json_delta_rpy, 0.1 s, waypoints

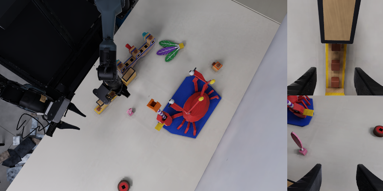R 222 -268 220, 77 11 -63, 16 -99 3, 42. L 223 -69 57, 0 -1 -100, -99 15 0, 51. Camera 453 -195 964, -12 18 -98, 84 55 0

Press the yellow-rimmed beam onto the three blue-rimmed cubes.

{"right": {"position": {"x": 1.5, "y": 0.9, "z": 7.2}, "rotation": {"roll": 0.4, "pitch": -1.1, "yaw": 0.2}, "grip": 0.42}, "left": {"position": {"x": -0.4, "y": -0.2, "z": -2.7}, "rotation": {"roll": 0.0, "pitch": -0.1, "yaw": -0.5}, "grip": 0.52}}
